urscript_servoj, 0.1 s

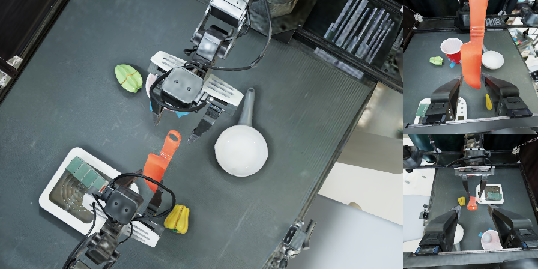R joints 0 -19 15 0 41 0, -9 -36 337, -1 79 -62, 100 2 1, 56. L joints 0 -18 47 20 1 -20, 1 56 201, 0 -86 -51, -100 0 1, 37. Camera -118 66 1156, 8 -14 -99, -86 -50 0
servoj([-0.0003, -0.3301, 0.2664, -0.0025, 0.7081, 0.0039]) # right
rq_move(29) # right
servoj([0.0012, -0.3108, 0.8133, 0.3511, 0.0257, -0.3568]) # left
rq_move(103) # left

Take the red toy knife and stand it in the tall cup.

servoj([0.0041, -0.3021, 0.2818, -0.0082, 0.6843, 0.0037]) # right
rq_move(33) # right
rq_move(255) # left
